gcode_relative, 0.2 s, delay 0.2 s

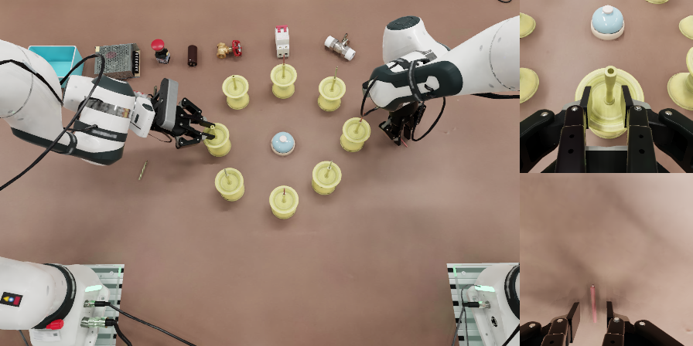R 414 -335 14, -37 -22 -91, 51 -86 0, 32. L 410 191 93, -1 -79 -61, -100 1 0, 31. Camera -36 21 1051, 32 4 -95, 0 -100 -4

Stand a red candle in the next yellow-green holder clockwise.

T1 G91 G1 X-0.7 Y0.8 Z2.7 A-0.2 B-0.1 C0.0 S0.2
T2 G91 G1 X0.0 Y0.0 Z0.0 A0.0 B0.0 C0.0 S0.0
